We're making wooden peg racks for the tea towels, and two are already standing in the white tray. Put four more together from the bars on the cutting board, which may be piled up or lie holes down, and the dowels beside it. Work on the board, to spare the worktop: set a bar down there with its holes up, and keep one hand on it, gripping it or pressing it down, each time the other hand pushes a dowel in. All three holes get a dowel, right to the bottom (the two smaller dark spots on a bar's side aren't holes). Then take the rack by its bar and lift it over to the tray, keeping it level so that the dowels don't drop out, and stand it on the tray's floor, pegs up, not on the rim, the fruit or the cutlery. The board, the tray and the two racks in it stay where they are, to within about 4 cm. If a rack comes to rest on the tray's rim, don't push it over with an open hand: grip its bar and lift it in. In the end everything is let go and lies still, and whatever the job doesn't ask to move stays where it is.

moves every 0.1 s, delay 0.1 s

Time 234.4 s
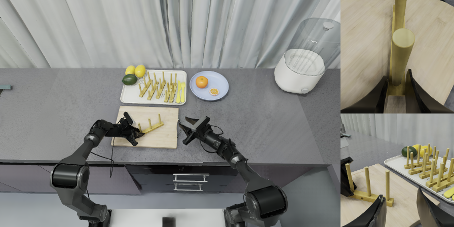C556 R510699372429519568569498573034 L460728373559575531551496414018

L502481507506500499490
L502481507506500499490
L502483507505500499490
L501487506504499499490
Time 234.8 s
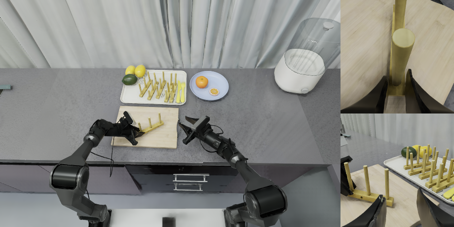C556 R510699373429519568569498573034 L460725374559573533550499413018

L501493504
L500497502
L500499502
L500499502
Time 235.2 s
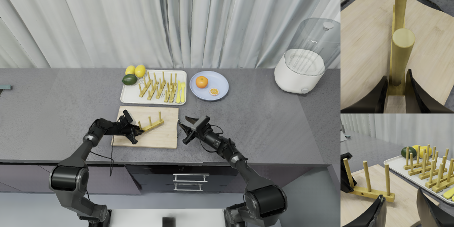C556 R510699373429518568569498573034 L460723375559573534550500413018

L500499502
L500499502
hold
hold
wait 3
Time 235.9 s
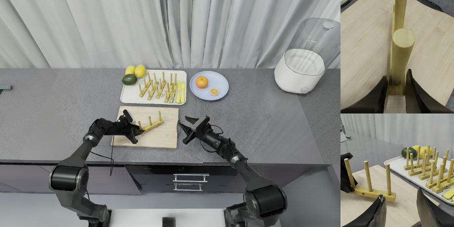C556 R510699373429518568569498573034 L460723375559572535551500414018

hold
L499498499
L498496499499501500490
L494491503500500501490
L490487506500498501490
L481486514500493501490
L473486520501489501490
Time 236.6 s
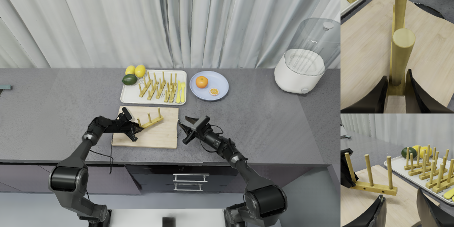C556 R510699373429518568569498573034 L459719377559572537552501415018

L465488526501484502490
L461491529501482502490
L458495531501480502490
L456498533502478502490
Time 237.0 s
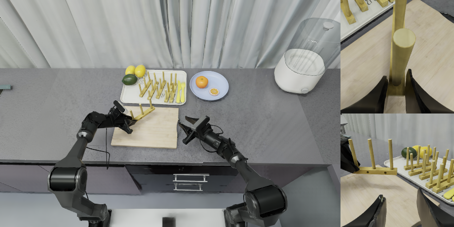C556 R510699373429518568569498573034 L451714385553571547565502424018

L456500534502477503490
L457500535502477503490
L460498538502479503490
L462496540503480503490
